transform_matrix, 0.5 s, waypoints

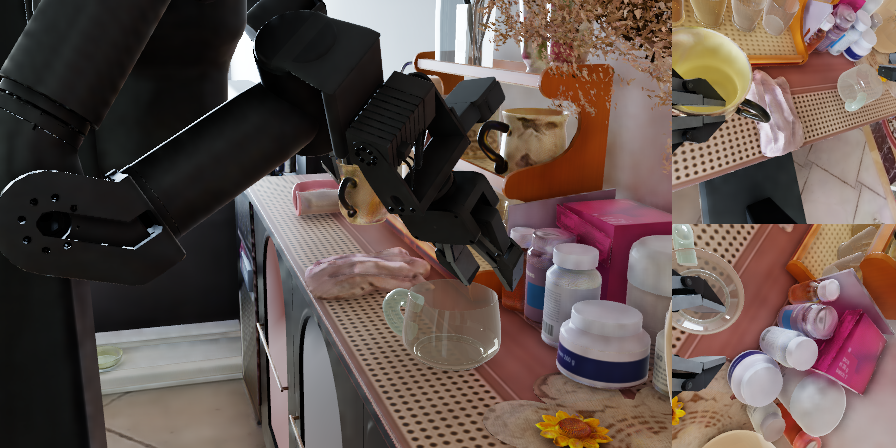R 296 -240 110, 57 20 -80, 52 -84 16, 47. L 225 169 138, 13 -52 -84, -96 13 -23, 10. Camera 1 -900 363, 19 94 -27, 98 -20 -1
right matrix: 0.641 0.516 0.568 0.296 0.503 -0.842 0.198 -0.240 0.580 0.159 -0.799 0.110; gripper: 0.047
left matrix: -0.227 -0.965 0.132 0.225 -0.844 0.128 -0.520 0.169 0.485 -0.229 -0.844 0.138; gripper: 0.010

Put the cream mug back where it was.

right matrix: 0.641 0.516 0.568 0.296 0.502 -0.842 0.199 -0.240 0.581 0.158 -0.799 0.110
left matrix: -0.229 -0.966 0.116 0.217 -0.842 0.137 -0.521 0.216 0.488 -0.217 -0.846 0.107; gripper: 0.000
